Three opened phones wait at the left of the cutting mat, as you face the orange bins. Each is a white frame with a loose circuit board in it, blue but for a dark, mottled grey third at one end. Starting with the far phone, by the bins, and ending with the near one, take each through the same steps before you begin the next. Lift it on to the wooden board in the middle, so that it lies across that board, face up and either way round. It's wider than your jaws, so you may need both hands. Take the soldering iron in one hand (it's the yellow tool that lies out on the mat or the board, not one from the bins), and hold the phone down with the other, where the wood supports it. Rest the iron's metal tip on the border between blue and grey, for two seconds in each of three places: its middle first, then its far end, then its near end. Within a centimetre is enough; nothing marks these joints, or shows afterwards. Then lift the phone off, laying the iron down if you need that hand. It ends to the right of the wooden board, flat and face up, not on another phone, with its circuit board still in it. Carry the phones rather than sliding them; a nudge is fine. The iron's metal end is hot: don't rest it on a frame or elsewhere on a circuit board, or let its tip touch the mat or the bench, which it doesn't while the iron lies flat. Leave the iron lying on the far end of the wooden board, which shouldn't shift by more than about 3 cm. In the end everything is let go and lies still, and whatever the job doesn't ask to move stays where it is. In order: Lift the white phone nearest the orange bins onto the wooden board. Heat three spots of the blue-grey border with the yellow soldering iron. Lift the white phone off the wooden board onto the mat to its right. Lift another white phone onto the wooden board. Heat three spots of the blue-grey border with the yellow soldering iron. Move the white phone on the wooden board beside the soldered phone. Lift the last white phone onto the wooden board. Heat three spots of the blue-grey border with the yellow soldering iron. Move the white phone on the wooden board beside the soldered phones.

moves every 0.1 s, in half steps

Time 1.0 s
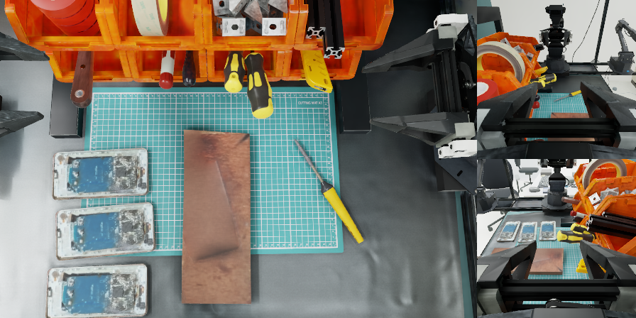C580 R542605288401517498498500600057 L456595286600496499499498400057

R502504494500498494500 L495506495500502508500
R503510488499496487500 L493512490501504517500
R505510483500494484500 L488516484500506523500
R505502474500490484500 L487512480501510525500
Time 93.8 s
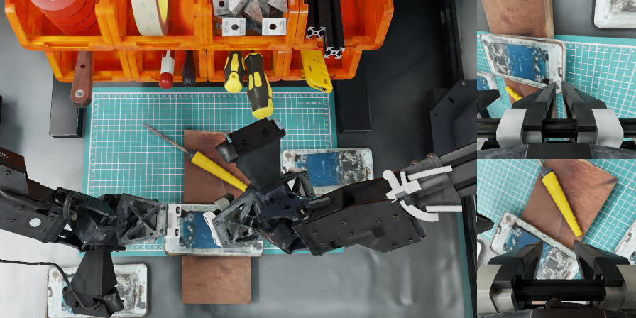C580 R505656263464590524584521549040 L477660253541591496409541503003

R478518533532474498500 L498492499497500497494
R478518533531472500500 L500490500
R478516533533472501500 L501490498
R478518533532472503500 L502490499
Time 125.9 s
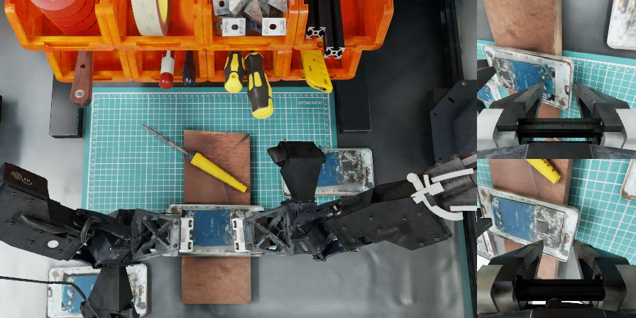C580 R514664248459591495590542509038 L482664249542591497409542501038

R485506508 L509500507
R487506509 L506500508
R488504507 L506498508
R488504507 L506498508
R488504507 L507498506
R487506509 L506498508
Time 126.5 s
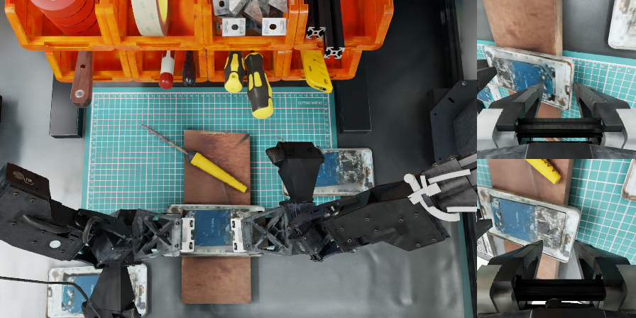C580 R514664248459591495591541509039 L482664249542591498409542501039

R488502507 L506498508
R490502507 L504500507
R490502507 L507498506
R500478508 L519476507
R512454510 L533454507
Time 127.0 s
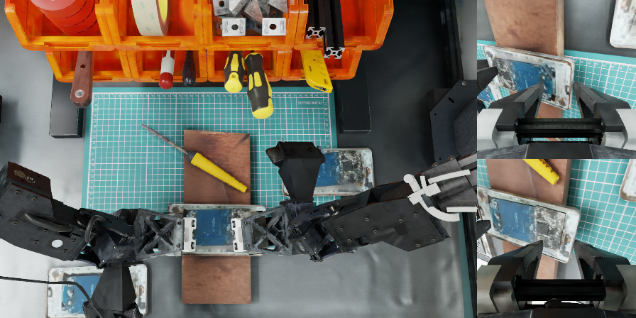C580 R515663248461592496591540509040 L483663249541591498409541502039

R539454509 L559458506500496500500
R560468507499498504500 L580464504
R563484505 L582476504499494496500
R565490506499496504500 L584482505499496496500
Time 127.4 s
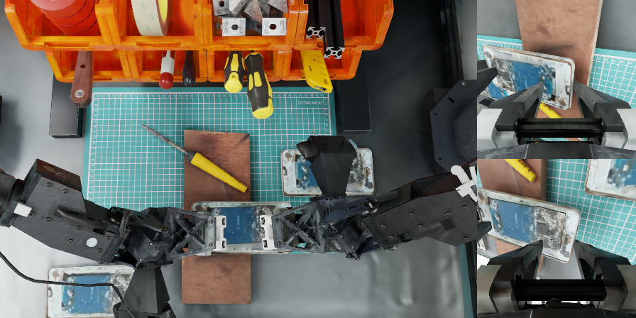C580 R526659249461592496592539510040 L494659250540592499408540500040

R567492504499496504500 L589482502
R563494505 L583482507499496496500
R565496504498496506500 L584484505497496495500
R569502505499496504500 L588486506497496495500
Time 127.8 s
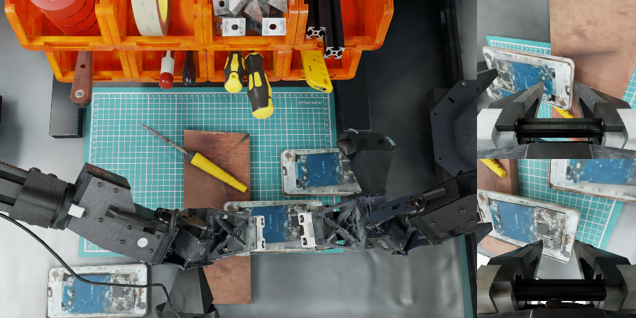C580 R539659250461592495591539511040 L507659250540592499408540499040

R565504504501496504500 L585486507499496496500
R565508504501496504500 L585490507499496496500
R565510506501494502500 L585490507499496496500
R559512504501494502500 L578492509500496494500
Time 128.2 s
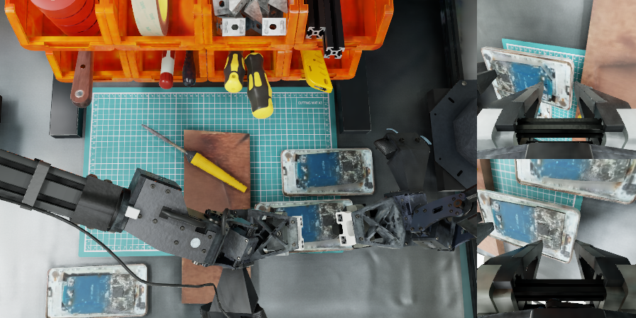C580 R552661250460592495591540512040 L520661249539592500408539498040

R534508503 L553486511498496493500
R520514503 L539494511498498493500
R514520502 L533500509500498494500
R514522502 L531504509500498494500
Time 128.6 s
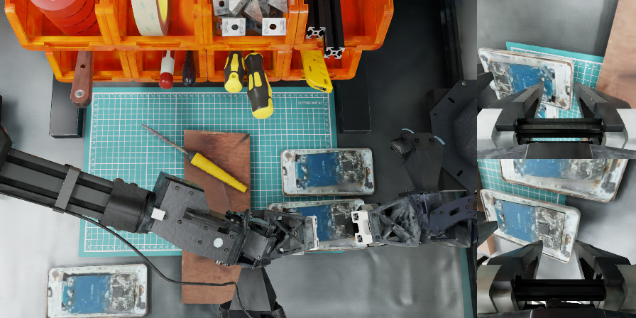C580 R556663250459591494590542512040 L525665249539592500408539497040

R512520503 L530500512500498494500
R511522505 L528494510498500493500
R505522505 L524492511498498493500
R503522505 L522488510498498491500
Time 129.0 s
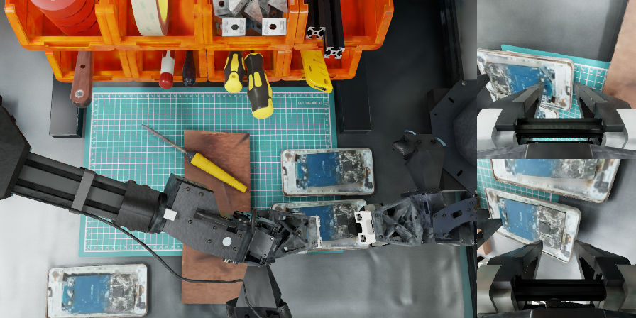C580 R558665250458591494590542512040 L526669250538592500408538497040

R501520504 L520490510498498491500
R501522504 L521490508498498491500
R500518506 L518488509500498492500
R500514506 L518488509500500492500
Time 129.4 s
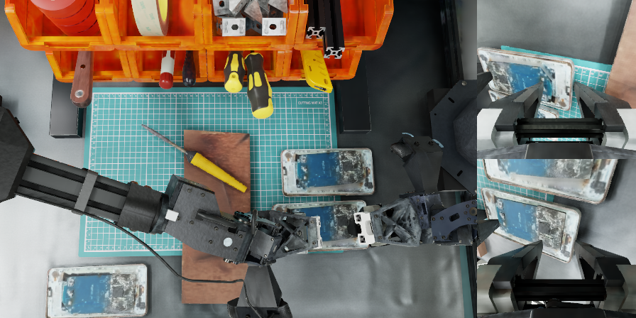C580 R558667250458591494590542513040 L527669250539592500408539497040

R498508506 L518486509500500492500
R498508506 L516488511500500494500
R496506507 L516488511500500494500
R498508508 L518484511500498494500
R496506507 L518484511500498494500
R496506507 L516486511500498494500
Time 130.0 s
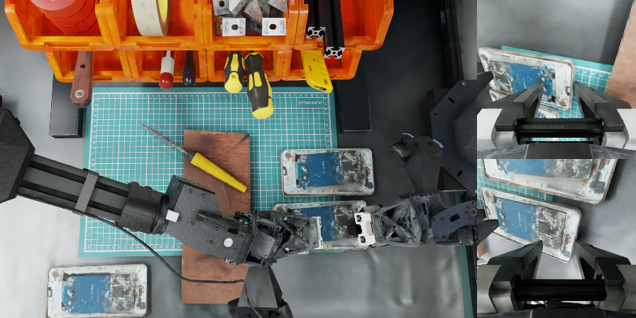C580 R559668250458591493590542513040 L527669249539592500408539497040

R496506507 L516486511500500494500
R496506507 L516486511500500494500
R496506507 L514486508500500494500
R496506507 L514486510500498494500
R496512507 L514488510500498494500
R496518507 L516490511500500494500
R504512507 L506490510500500494500
R510504507 L499492510498498493500
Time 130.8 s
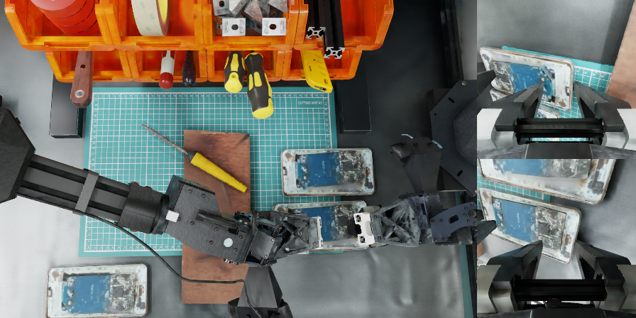C580 R559669250458591493590542513040 L527669249540592500408540497040

R518496509 L491488510
R523490508 L483484510
R521474508 L485452510
R516460509 L490420506
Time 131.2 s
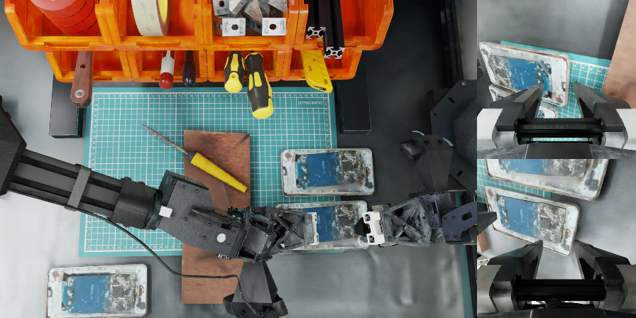C580 R561664251458590493589543513040 L526668251541591501409541496039

R484464500 L467418493
R451472488501504496500 L444426478
R443484490501506498500 L437442474
R436494492501508498500 L427464465499506498500
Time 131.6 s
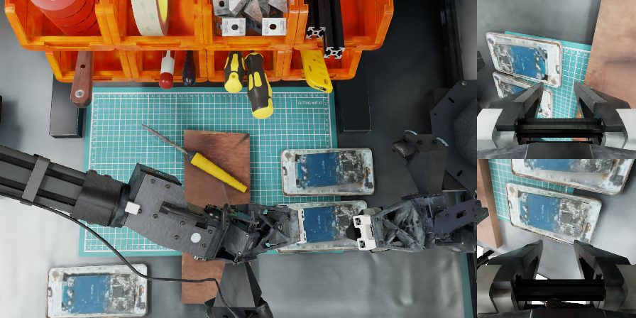C580 R554658248458590493589543512040 L518660251541591501409541495039

R429500488503506497500 L419476463501506498500
R425502485503506497500 L416482466
R423504485 L415482468
R421504486 L411484469
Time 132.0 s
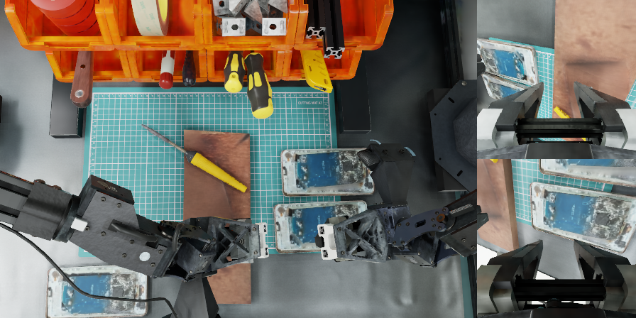C580 R541658245458591495590542511040 L505659247541591501409541496039

R421504486501506498500 L413484469
R421504486501506498500 L411488469
R421504484 L411490469
R421502484501506498500 L412490471
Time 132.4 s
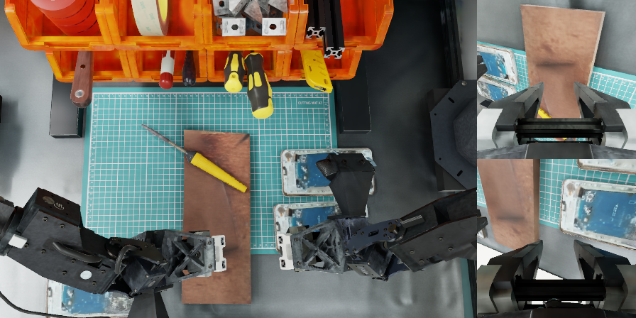C580 R527658242458591495590542509040 L491658242541591501409541496039

R421504484501506498500 L411492471499506498500
R420504482 L411496471501506498500
R421504484502504499500 L412496473
R421504484 L410498473
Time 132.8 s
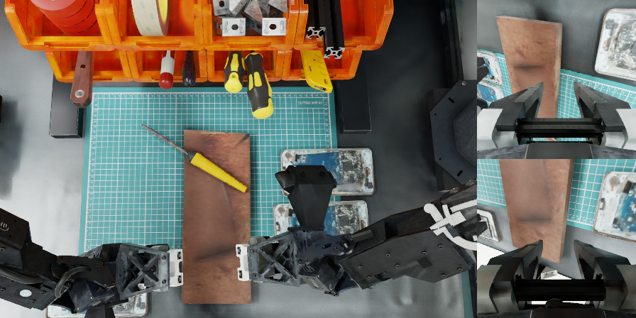C580 R513658239458591497591542507040 L477658238542591500409542496039

R420504482 L410498473
R420504482501504498500 L409500475
R420504482 L409502477
R420502482500504500500 L409502477
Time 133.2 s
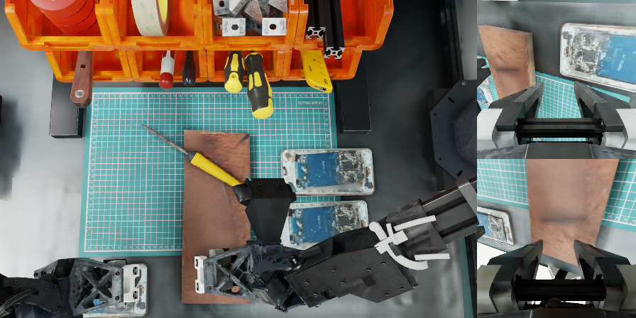C580 R500659235459591498591541506040 L463658233542591499409542496039

R422500482 L411502477
R420500482 L411504477
R418498481500504500500 L411504477
R420500482 L410506481
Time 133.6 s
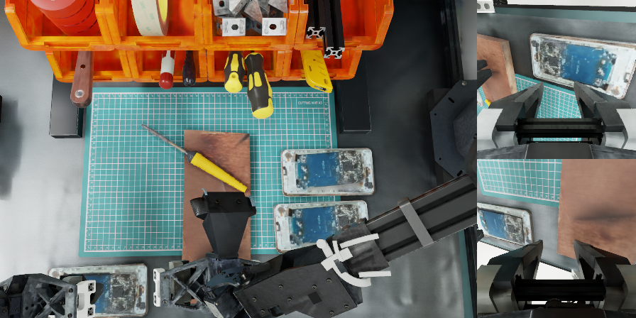C580 R486660231459591498591541505040 L449659228542591499409542496039

R424502483 L415510485
R433502487 L426510490
R442502492499502502500 L440510493
R452498495 L449510498
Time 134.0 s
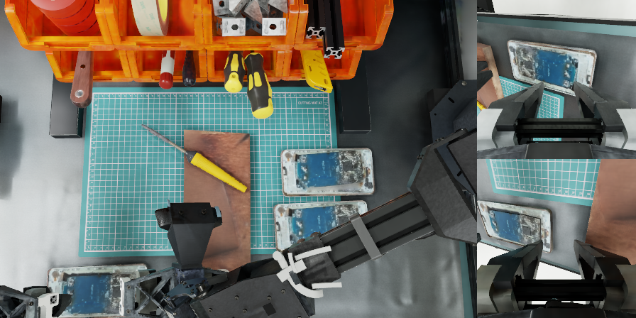C580 R476662228460592499591540504040 L438660224542591499409542496039

R466494497 L462508502
R473496501 L467512505
R477498502 L471514506
R476500506 L473514507
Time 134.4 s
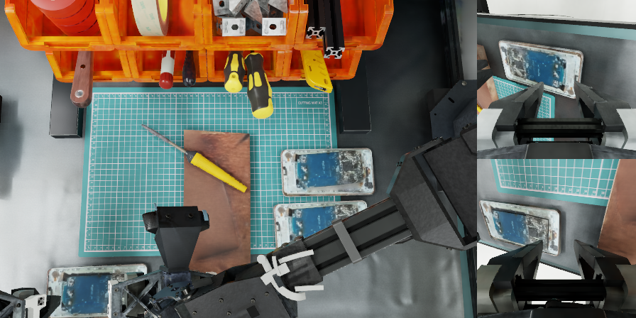C580 R472664227460592499591540504040 L434661223542591499409542496039

R478500506 L475514508
R478498504 L477516508
R480500505 L477518508
R481498503 L477518508
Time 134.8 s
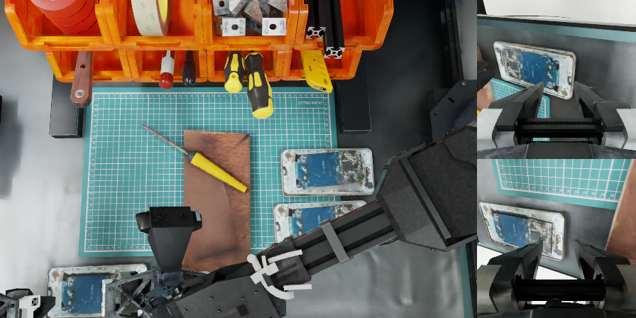C580 R469666227460592499591540504040 L431663223542591498409542496039

R484492504 L481516509
R488490505 L485512510
R493488504 L489508511
R493486504 L489508511
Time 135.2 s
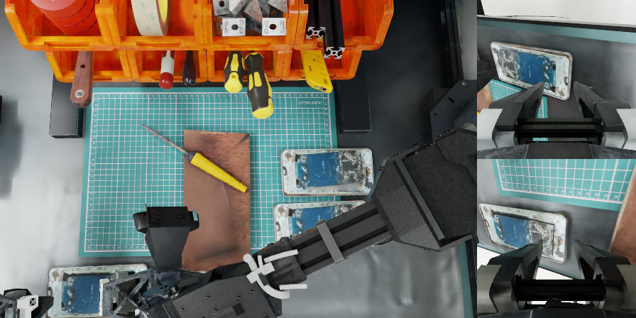C580 R469666227460592499592540504040 L431663223542591498409542496039

R493486504 L489508511
R493484504 L489510511
R495488503 L492506508
R498490501 L496504505
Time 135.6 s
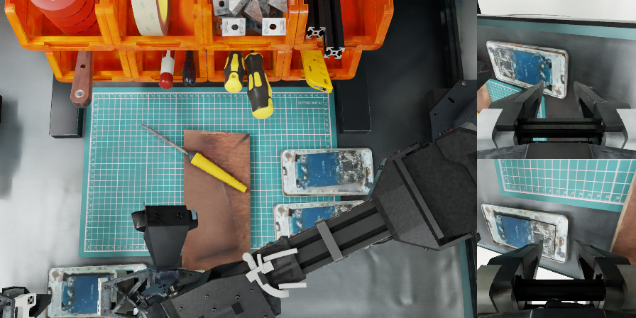C580 R468666227460591499591540504040 L429664224542591499409542497039

R498490499
R498490499
R498492501
R498492499
R498494499
R499494498
R498494499
R498494499
R500496500
R500496500
R500496500
hold
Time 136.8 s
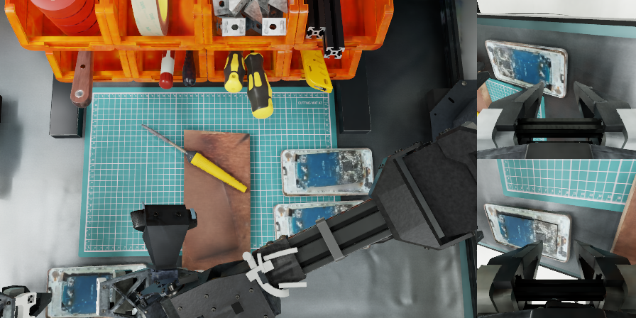C580 R468665227459591499591541503040 L429665224542591499409542498039

hold
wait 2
R501514498 L504508499500498500500
R503528497501496498500 L509518498500496500500
R505538495 L509520496
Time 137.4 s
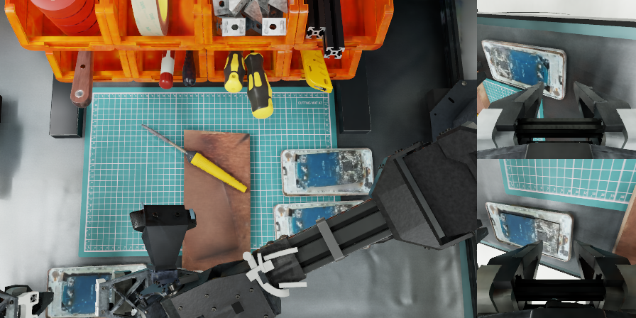C580 R467665227458591498591542504040 L429667224542591500409542497039

R507546496 L509518496498496499500
R508546500 L509512498
R508544500 L511506499
R506542500502500494500 L511504499
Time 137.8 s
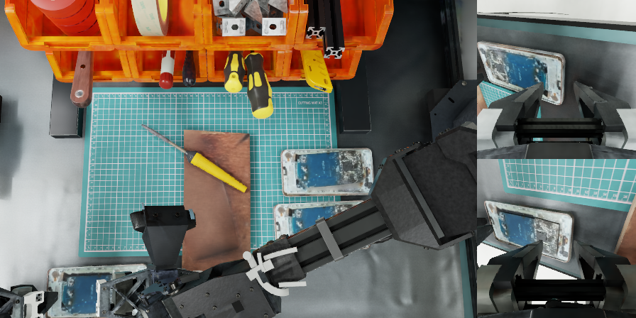C580 R467666227457590497590543504040 L430669224542591500409542496039

R504540499 L513500499
R502538501 L513498499
R498534499 L513498499
R496532501 L515498498
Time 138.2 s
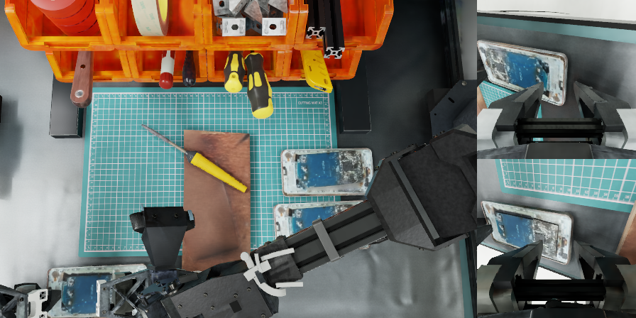C580 R466668226457590497590543504040 L431669225541591501409541495039

R493532502 L516498496
R495536503 L516496496
R495536503 L516496496
R493532502 L518496495
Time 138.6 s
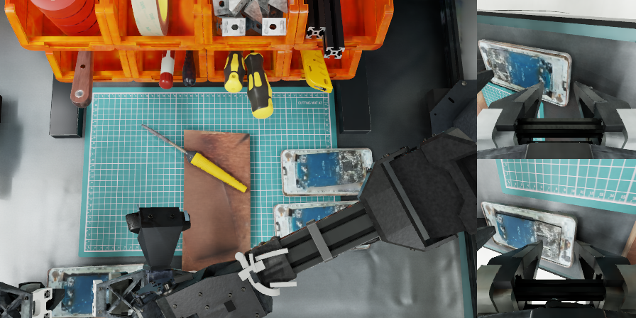C580 R465669226457590497590543504040 L432670225541591501409541495039

R495530503 L518494495
R493526502 L516496496
R496530505 L516496496
R497530503 L516494496
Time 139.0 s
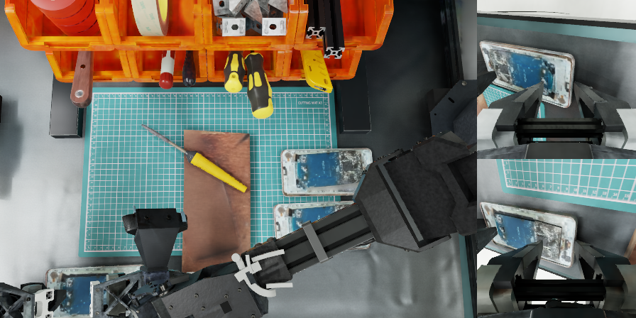C580 R464669226458591497591542505040 L433670225541591501409541496039

R498532506 L516494496
R496528505 L516494496
R498532506 L515494498
R496528505 L517494499
R498530506 L517494499
R498530506 L515494498
R496502505 L518492497
R494476507 L519490499
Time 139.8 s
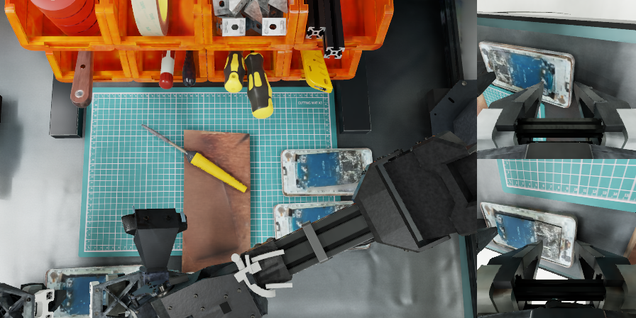C580 R464668226459591497591541505040 L433670225541591501409541496039

R494456507 L519472499
R494442507 L518454497
R507436510 L529442502497496497500
R517430515 L539438509494496498500
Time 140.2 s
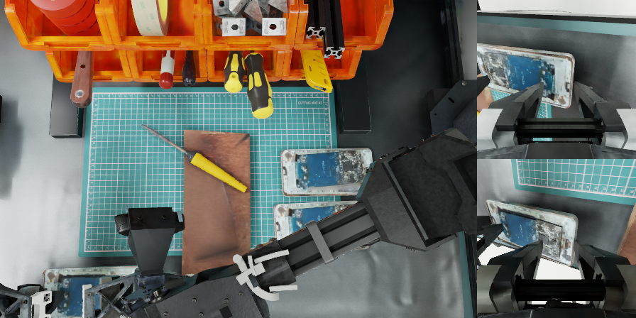C580 R465659226460592498592540505040 L434664225541591501409541498039

R540452528 L561454521494496498500
R558486537499504502500 L579468530495498496500
R561506540 L583478531
R565512541 L585478530495498496500
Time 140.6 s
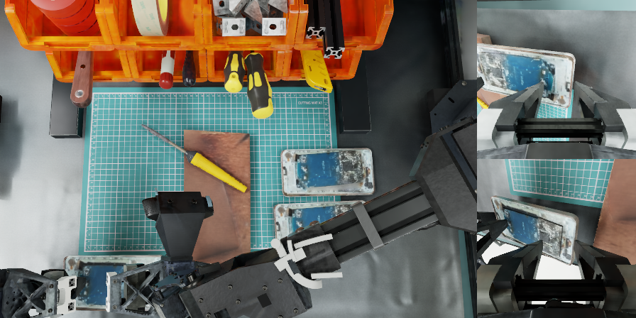C580 R476655231459591497591541504040 L444661231540592502408540499039

R568514540502504501500 L586480532495500496500
R566516539 L586482532495498496500
R566516539502504501500 L588484533495498496500
R568518538 L590486534495500496500
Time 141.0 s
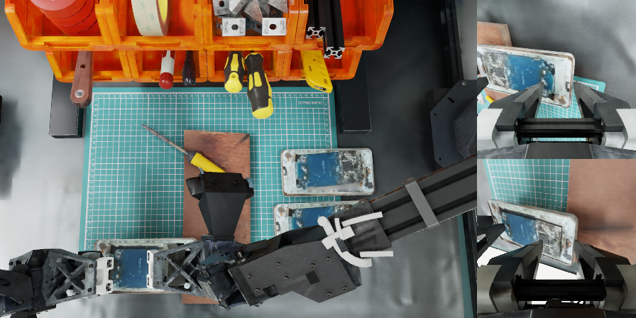C580 R488655238459591499591541502040 L457660237540592501408540500039

R566518537500504500500 L588486533495500495500
R567520535 L590486535495498495500
R569522536502504499500 L590484534495500495500
R567524535 L588484533493500494500
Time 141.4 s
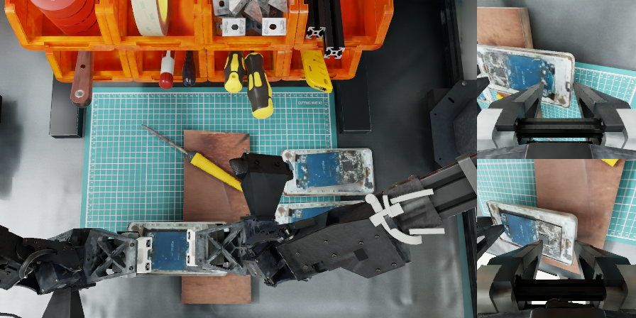C580 R500656244459591499591541500040 L469660244539592500408539502039

R558528531 L581488529493498494500
R549530526 L572492524495498495500
R540530520501502498500 L563490520495498495500
R533526517 L556488516494500492500
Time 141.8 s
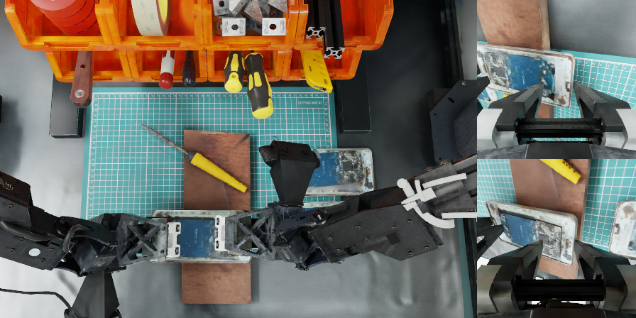C580 R508658248458591500591542499040 L477662248539592500408539502039

R525524513 L549486512494498492500
R520524510 L542484507496498493500
R512526508 L534488503496498493500
R509530505 L530494504496498493500
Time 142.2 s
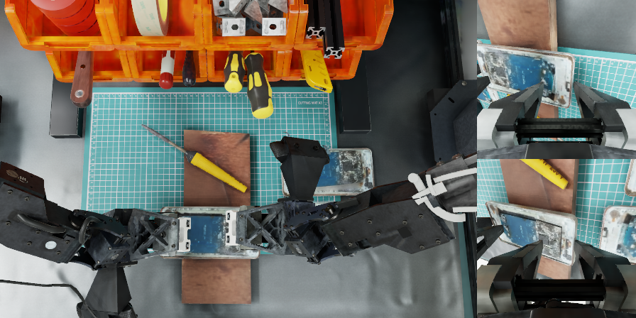C580 R511659249458591500591542499040 L480663250539592499408539502039

R507532504 L530496504496500493500
R507536506 L530494504496500493500
R509536507 L531496507496498493500
R507534506 L528490504496498491500
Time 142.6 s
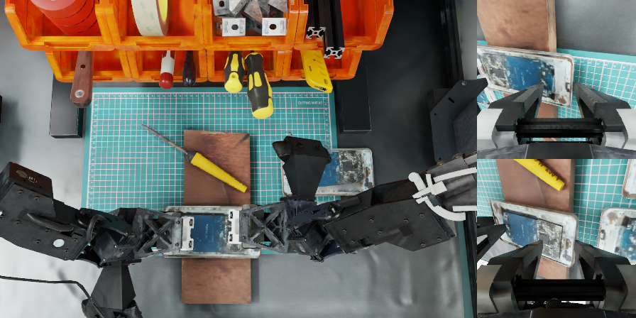C580 R512661250457590499590543499040 L481665250539592499408539502040

R505532504 L528486504496498491500
R505530505 L526486503498500493500
R503528505 L524486503498500493500
R503528505 L524486503496498493500
R503528505 L524486503496498493500
R503530505 L524486503498498493500
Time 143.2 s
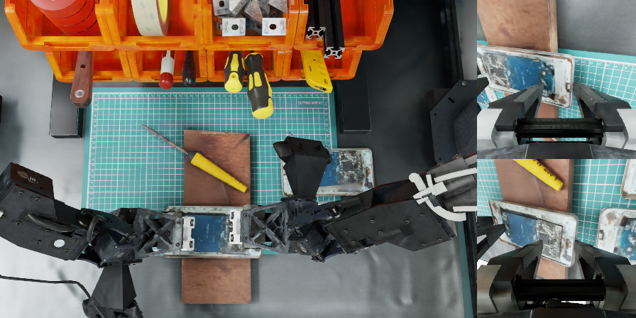C580 R512661249457590499590543499040 L481665250539592499408539502040

R503528505 L524484503496498493500
R502528507 L524484503496498493500
R503530505 L524484505498500493500
R503534505 L524486503496498493500
R503540505 L524486503496498493500
R503544505 L524484505496498493500
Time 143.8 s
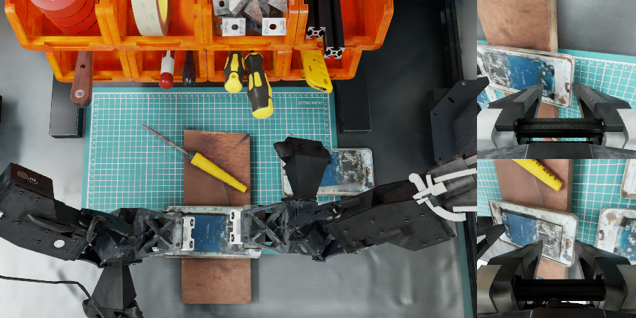C580 R512661249457590499590543499040 L481665250539592499408539502040

R503550505504500495500 L524484505496498493500
R505542505504500495500 L520486503496498493500
R511532505504500495500 L518486503496498493500
R515522506504502495500 L511488505498498493500
